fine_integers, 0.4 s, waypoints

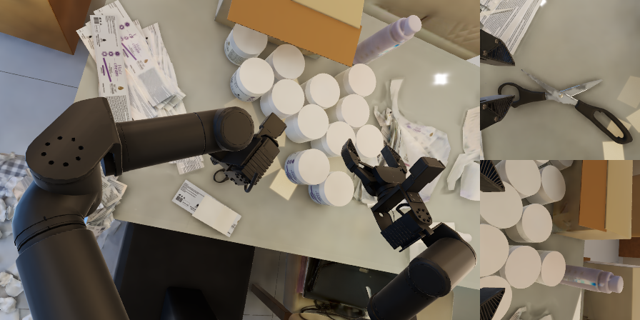R 481 -223 211, 80 11 -59, 14 -99 -1, 108. L 343 84 63, 0 0 -100, -44 -90 0, 40. Camera 246 278 866, 15 -28 -95, 22 -93 30
48113,-22325,21071,-27357,-1835,-13900,10800,34274,8445,6289,30607,-7033,47,3982

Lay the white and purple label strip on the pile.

48113,-22325,21071,-27357,-1835,-13900,10800,26183,16230,4115,30859,-5385,36,4020
